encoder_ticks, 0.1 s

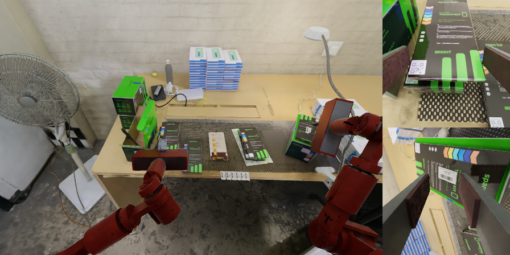R joints 133 -97 -70 -106 -22 98 84, 579 -449 145, 65 -28 -71, -65 29 -70, 30. L joints -98 -108 155 -95 49 87 -56, 552 97 81, 83 0 -56, 0 -100 0, 78. Torso joints 589. Base. Head 0 45. Camera 111 1 629, 71 0 -71, 0 -100 -1
3563,947,1246,847,1795,3159,3001,30,931,816,3815,963,2611,3034,1407,78,589,0,0,2048,2048,2560

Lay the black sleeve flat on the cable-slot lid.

3566,963,1204,788,1801,3243,3016,29,926,788,3828,972,2618,3052,1410,37,589,0,0,2048,2048,2559
